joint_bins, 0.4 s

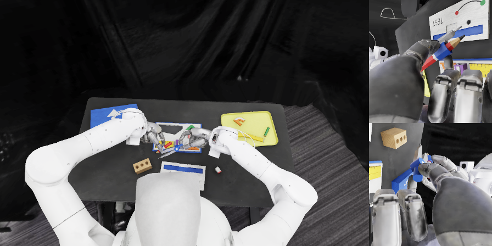R joints 60 -47 20 95 -44 21 -21, 418 -16 194, -42 80 -42, -82 -14 56, 14, tips -41 -85 195, -40 -105 195, -22 -77 99, -3 -78 93, 16 -85 82. L joints 117 -34 -42 90 -20 31 -23, 406 72 192, -65 -32 -69, 72 6 -69, 19, tips -46 78 195, -47 106 195, -28 75 100, -8 77 94, 9 86 86. Camera 78 -28 1154, 43 -1 -90, -1 -100 0

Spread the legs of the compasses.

128 128 128 128 128 128 128 0 128 128 128 128 128 128 128 128 128 128 128 128 128 128 128 139 161 115 105 129 154 131 26 128 128 128 128 128 128 128 128 128 128 128 128 128 128 128
